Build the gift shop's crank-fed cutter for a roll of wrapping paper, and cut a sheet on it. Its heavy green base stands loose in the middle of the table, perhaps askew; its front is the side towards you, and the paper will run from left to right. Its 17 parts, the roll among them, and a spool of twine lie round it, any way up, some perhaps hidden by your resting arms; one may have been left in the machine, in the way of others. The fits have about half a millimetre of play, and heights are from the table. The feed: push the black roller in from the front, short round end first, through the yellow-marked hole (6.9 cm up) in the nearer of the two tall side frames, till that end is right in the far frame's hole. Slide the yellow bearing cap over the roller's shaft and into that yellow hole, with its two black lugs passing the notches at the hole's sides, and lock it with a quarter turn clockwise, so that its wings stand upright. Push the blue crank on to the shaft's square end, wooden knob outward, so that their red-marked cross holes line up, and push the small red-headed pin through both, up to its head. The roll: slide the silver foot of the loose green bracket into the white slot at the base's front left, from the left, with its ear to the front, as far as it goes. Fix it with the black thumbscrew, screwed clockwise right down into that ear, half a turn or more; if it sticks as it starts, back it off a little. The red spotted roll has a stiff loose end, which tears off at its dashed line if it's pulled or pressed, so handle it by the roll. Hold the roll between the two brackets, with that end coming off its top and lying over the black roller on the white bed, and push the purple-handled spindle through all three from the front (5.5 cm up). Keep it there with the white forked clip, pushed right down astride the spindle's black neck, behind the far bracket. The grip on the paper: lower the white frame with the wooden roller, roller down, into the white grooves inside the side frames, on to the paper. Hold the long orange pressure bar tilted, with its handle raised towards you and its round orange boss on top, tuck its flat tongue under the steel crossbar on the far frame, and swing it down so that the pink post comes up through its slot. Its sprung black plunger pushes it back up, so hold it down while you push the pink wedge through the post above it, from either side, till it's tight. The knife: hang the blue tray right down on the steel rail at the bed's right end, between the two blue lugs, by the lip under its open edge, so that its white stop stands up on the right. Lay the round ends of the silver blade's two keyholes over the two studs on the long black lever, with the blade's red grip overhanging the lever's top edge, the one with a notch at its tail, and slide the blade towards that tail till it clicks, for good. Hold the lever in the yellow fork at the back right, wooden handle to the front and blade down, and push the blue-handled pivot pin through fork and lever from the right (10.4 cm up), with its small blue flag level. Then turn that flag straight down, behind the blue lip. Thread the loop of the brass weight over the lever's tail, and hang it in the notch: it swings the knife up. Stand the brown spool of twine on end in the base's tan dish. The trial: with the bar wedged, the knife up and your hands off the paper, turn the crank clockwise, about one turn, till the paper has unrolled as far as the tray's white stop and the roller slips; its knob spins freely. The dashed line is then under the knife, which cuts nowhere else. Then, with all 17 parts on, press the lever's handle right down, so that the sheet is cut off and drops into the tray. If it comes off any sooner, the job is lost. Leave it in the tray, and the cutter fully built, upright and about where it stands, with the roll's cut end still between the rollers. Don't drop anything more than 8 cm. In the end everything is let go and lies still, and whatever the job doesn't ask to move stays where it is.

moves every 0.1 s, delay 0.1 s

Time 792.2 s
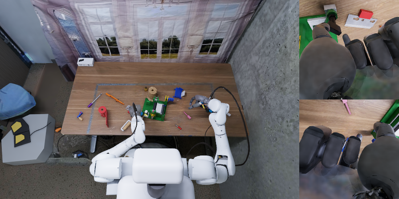C561 R580790398460590479462463415032e612768292 L488816395500600500448500585035e434781299

L500503499
L501502500
L502503499500501500463e506503492
L501502499500501500463e505503493
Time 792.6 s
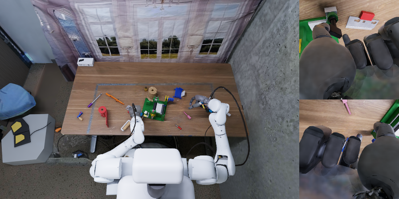C561 R580790398460590479462463415032e612768292 L488817395500600500449500586030e435782296

L500501499499500500477
L500500499499500500477
L501500499500500500477
hold
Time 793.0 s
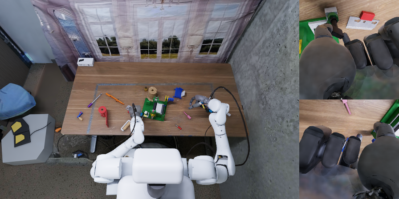C561 R580790398460590479462463415031e612768292 L488818395500600500449500586025e435782294

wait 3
L501501500499508499490
L501502500499516500490
L499500499500520501490
L499499499500520500490
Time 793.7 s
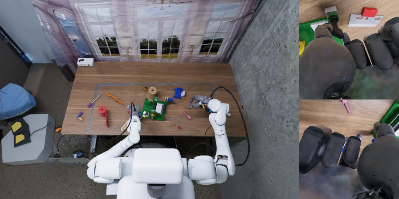C561 R580790398460590479462463415031e612768292 L488818395500600500462500592026e427779294

L499498499500520500490
L499498500500520501490
L498500500500520501490
L498501500500520500490
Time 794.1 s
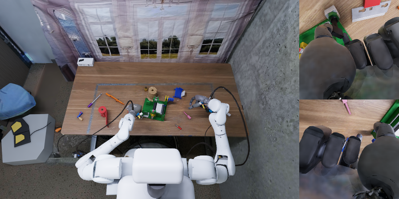C561 R580790398460590479462463415031e612768292 L488818395500600500489500599026e414771294

L498503500500520500490
L498503500500520501490
L498502500500520501490
L498502500500520501490
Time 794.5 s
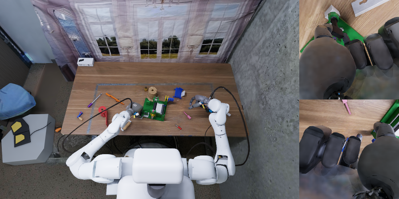C561 R580790398460590479462463415031e612768292 L488818395500600501517499598026e404763297

L498501501499520501490
L498501501499520500490
L498503501500520500490
L498505501500520501490
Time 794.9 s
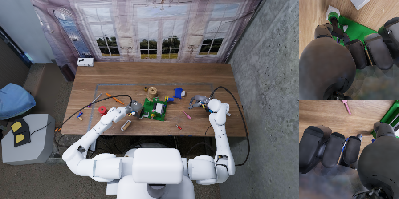C561 R580790398460590479462463415031e612768292 L488818395500600500544500590026e401756304

L498504501500520501490
L498503502499520501490
L498502502499519501490
L498502502500519501490
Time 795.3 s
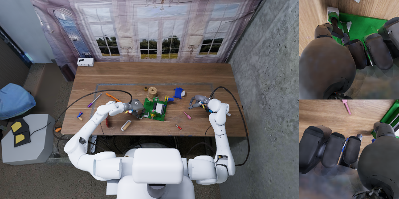C561 R580790398460590479462463415031e612768292 L488818395500600500571500571026e404753315

L498502501500512501490
L498501502499503501490
L498501501
L498501501
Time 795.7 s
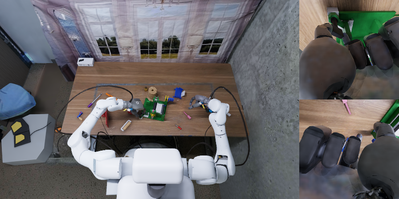C561 R580790398460590479462463415031e612768292 L488818395500600500577500563026e406752321

L500500500
hold
hold
hold
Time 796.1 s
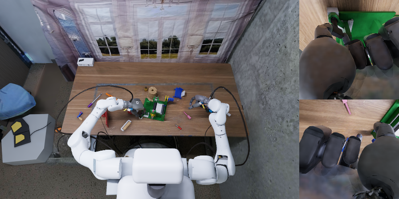C561 R580790398460590479462463415031e612768292 L488818396500600500577500564026e406752321

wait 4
L500500500500500500515
L500500500500500500515
L500500500500500500514
hold
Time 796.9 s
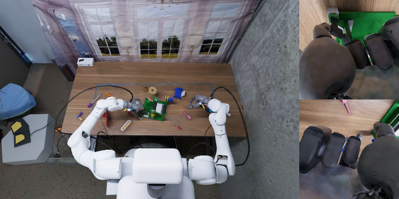C561 R580790398460590479462463415031e612768292 L488818396500600500577501564034e406752321

hold
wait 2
L499495500500498499500
L498490500501496499500
L498489499501484500500
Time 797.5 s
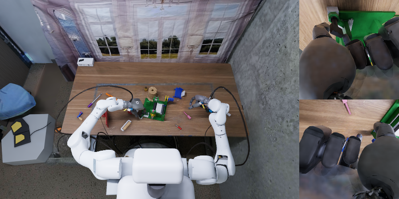C561 R580790398460590479462463415031e612768292 L488817396500600500576500565035e405752319

L500490499500473500500
L503494493500469500500
L505497492500468500500
L505497492500467499500
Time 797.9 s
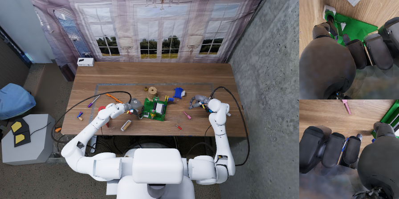C561 R580790398460590479462463415031e612768292 L487815397499600500546500589035e401755306

L507497493500467498500
L508497493500467498500
L509498493499467498500
L511500492499468497500
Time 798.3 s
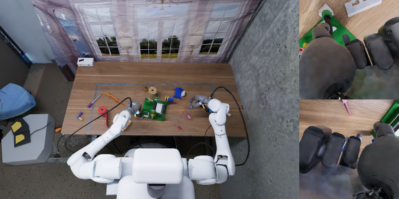C561 R580790398460590479462463415031e612768292 L486814397498600502497498600035e409766297

L512501493499468497500
L511502495499469498500e558528515
L510504497499471498500e565524511
L508507498499480499500
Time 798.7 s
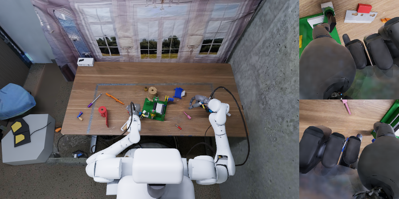C561 R580790398460590479462463415031e612768292 L487813396499600502452498588035e429779298

L505510498498487499500
L500508499498493500500e525507490
L500503500e514504491
L497502500
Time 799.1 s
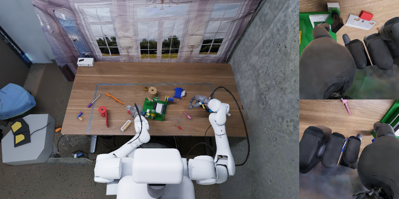C561 R580790398460590479462463415031e612768292 L489815395500600500438500579035e444784297

L498501500
hold
hold
L499502501
L499505501500501501500
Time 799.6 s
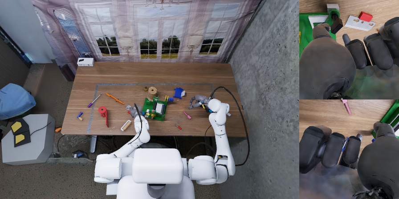C561 R580790398460590479462463415031e612768292 L489815395500600500438500579035e445784296

L499507501e507503486
L499508500e511505481
L499507498
L498506499
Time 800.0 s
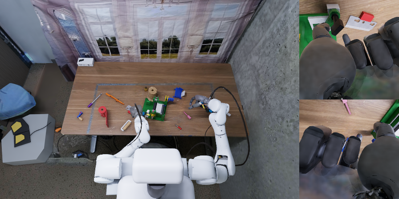C561 R580790398460590479462463415031e612768292 L489817396499600501439499579035e447785292

L499505500
L500504500500501499464e506502490
L500502500500501499464e506502491
L499500499499500500490
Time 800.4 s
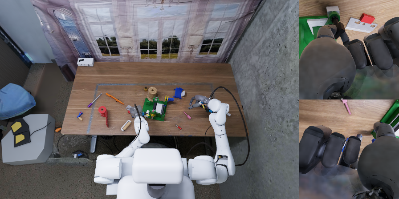C561 R580790398460590479462463415031e612768292 L489819396499600501440499580009e448785290

hold
hold
hold
hold
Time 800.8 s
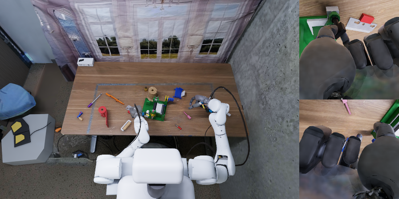C561 R580790398460590479462463415031e612768292 L489819396499600500440499580007e447785289

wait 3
L500501500500508500496
L500502500500516500496
L500502499501520500496
L500501499500520500496
L500499498500520500496
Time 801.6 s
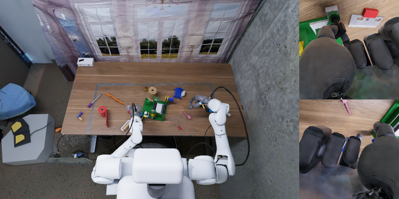C561 R580790398460590479462463415031e612768292 L489819396500600501458499591007e436783289

L499498498500519500496
L499499498500519500496
L499501499500520501496
L499503499500520501496
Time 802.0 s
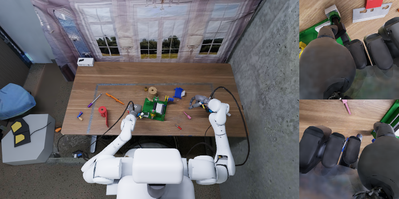C561 R580790398460590479462463415031e612768292 L489819396500600500484500599007e421777290

L498504499500519500496
L498505499500519500496
L498504499500520501496
L498503499500520501496
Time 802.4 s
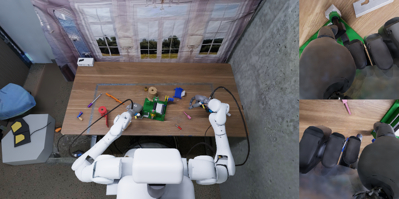C561 R580790398460590479462463415031e612768292 L489819396500600501512499599007e411770292

L500500500500500500496
L500500500500500500496
L501500498
L500500499500503500496
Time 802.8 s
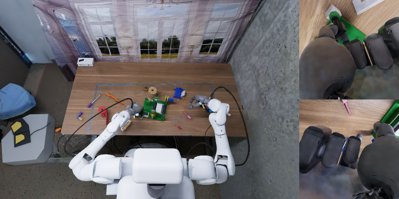C561 R580790398460590479462463415031e612768292 L489819395500600501521499598007e408767294

hold
hold
L500500499500501500521
L500500499500501500521
L500500500500500500514
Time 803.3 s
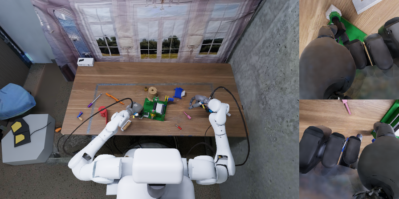C561 R580790398460590479462463415031e612768292 L489819395500600501523499597015e407766294

hold
hold
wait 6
L500493500
L500485500
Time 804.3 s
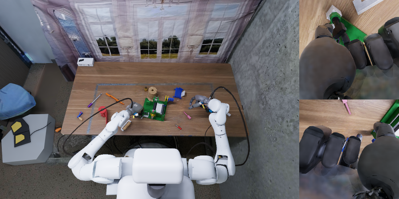C561 R580790398460590479462463415031e612768292 L489819395500600501523499597022e407765294

L496468500500500499506
L489455502501499498506
L464455505502495494516
L443463504501492490514
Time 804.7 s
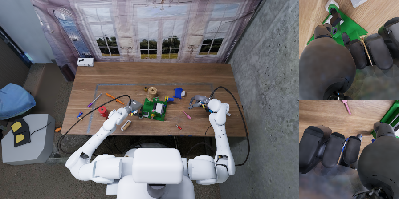C561 R580790398460590479462463415031e612768292 L487807395504600500522499598030e404762293

L426478505500491490516
L421486507500491490511e478469467
L417495506500491491514e485475471
L417499506500491491510
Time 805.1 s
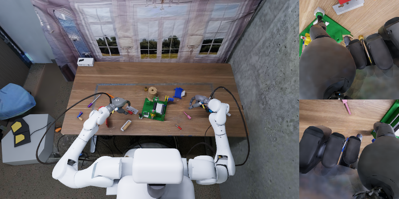C561 R580790398460590479462463415031e612768292 L462798396520598501511496599050e395752282

L419505504499491490514
L419508506499490490510
L421513506499490489515
L423517506499490488512
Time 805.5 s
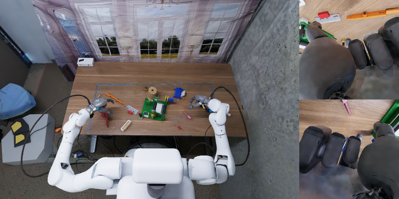C561 R580790398460590479462463415031e612768292 L432799399534594503500497600067e393749278

L432526506499491488507
L441534506499491489500
L468535505499494492500
L489532505499496496500
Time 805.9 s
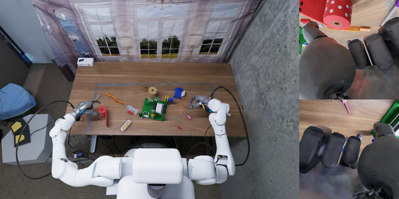C561 R580790398460590479462463415031e612768292 L407809401547588507488498599075e395752286

L501517503
L500505501
L500498501
L500498501
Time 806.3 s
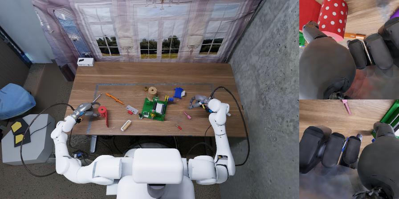C561 R580790398460590479462463415031e612768292 L406816402549587507486500599075e397755291

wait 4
L504505501
L507511502
L510516501
L509515501
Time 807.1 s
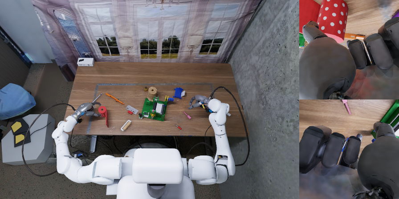C561 R580790398460590479462463415031e612768292 L408818403549587508486499599075e398756291

L508512501500500499500
L506510501
L505509500
L503505500
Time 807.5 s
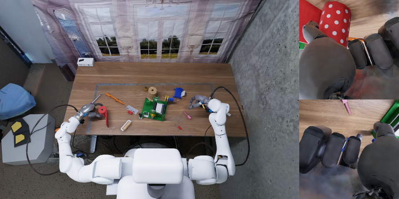C561 R580790398460590479462463415031e612768292 L410823403550587508486499599075e400758293

L503504500
L503506501
L504508500
L504507500
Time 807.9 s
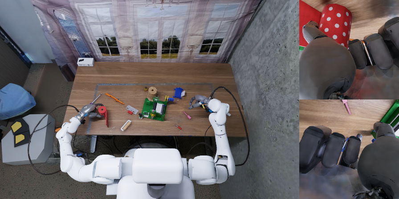C561 R580790398460590479462463415031e612768292 L411825403549587508486499599075e401759294

L503504500500500499460
L502501500500500499460
L500501500500500500460
L500500500500500500460
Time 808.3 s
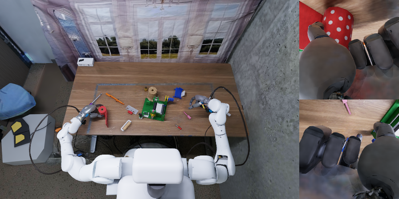C561 R580790398460590479462463415031e612768292 L412826403550586508486499599057e401760294

L500500500500500500460
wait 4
R499500500500501501507 L500493500
R497500500499501502507 L500486500
R492498500497502505520e511490504 L506468499501500500490
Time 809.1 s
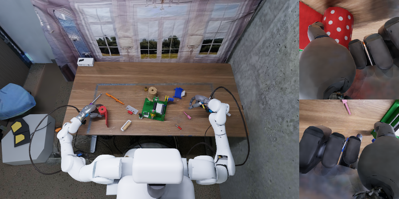C561 R580790398460589479461463416034e612768292 L412825403550586507486500599057e401759292

R488496501495502508517e513487507 L512453499503499500490
R486496502493503509525 L533447497507498499490
R482495503493504510518 L549448495509497497490
R478493503493504511526e505492513 L562454491510497496490
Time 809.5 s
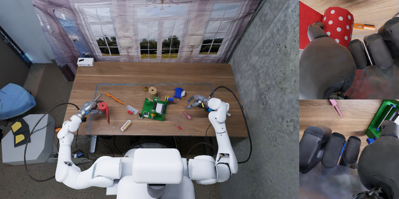C561 R575789398449582475463452420062e615765294 L420808403551585514482494598057e398757279

R477493503493504512518e508489512 L563457492510497496490
R477489504491505513517 L566460492509497497490e512506467
R471484504489506516510 L567461493510496497490e514508473
R460465507490506517505 L571464492510497496490
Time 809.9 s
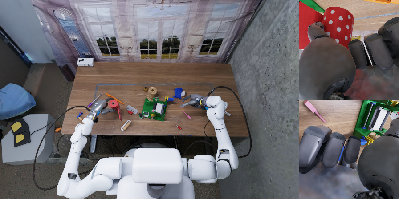C561 R566785399433568470468437429089e615762301 L443792401553580528475483595057e403760264

R452449509490506516500e500481540 L573468491509497495490
R445441509492505515500e500475544 L573468491509497495490
R445444508493505513500 L574468491509497495490
R443457504496498515500 L574469492510497495490
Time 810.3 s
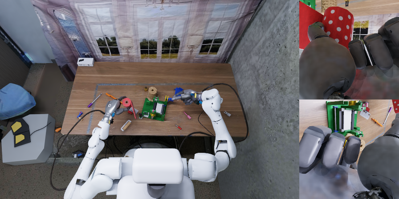C561 R545766402415543469480420444091e612759315 L472779398554572543468471590057e412767258

R462476501500496510500 L548479494506499496490
R487493500500499503500e488506506 L522491495501501497490
L501498500
L500498500
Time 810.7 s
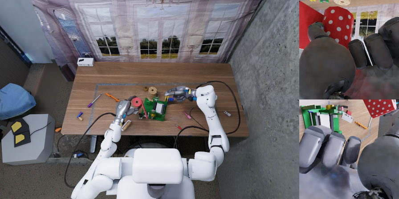C561 R535760402413536466488419443091e607759321 L484774396556568547466467588057e417771259

L500498500
L500498500
L500498500
L500498500
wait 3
